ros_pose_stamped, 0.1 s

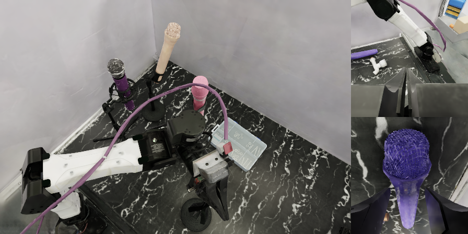R 413 -458 35, 7 0 -100, 0 -100 0, 52. L 245 -62 360, -41 -91 0, -91 41 6, 0. Camera 149 -3 853, 39 29 -87, 61 -79 0
right_pose: {position: {x: 0.4128, y: -0.4584, z: 0.0352}, orientation: {x: 0.999, y: 0.001, z: 0.036, w: 0.001}}
right_gripper: {position: 0.0521}
left_pose: {position: {x: 0.2455, y: -0.0618, z: 0.3599}, orientation: {x: 0.402, y: -0.583, z: 0.367, w: 0.603}}
left_gripper: {position: 0.0000}

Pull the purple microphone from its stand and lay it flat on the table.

right_pose: {position: {x: 0.4101, y: -0.4567, z: 0.0257}, orientation: {x: 0.999, y: 0.005, z: 0.031, w: -0.002}}
right_gripper: {position: 0.0549}
left_pose: {position: {x: 0.2482, y: -0.0624, z: 0.3266}, orientation: {x: 0.423, y: -0.575, z: 0.345, w: 0.609}}
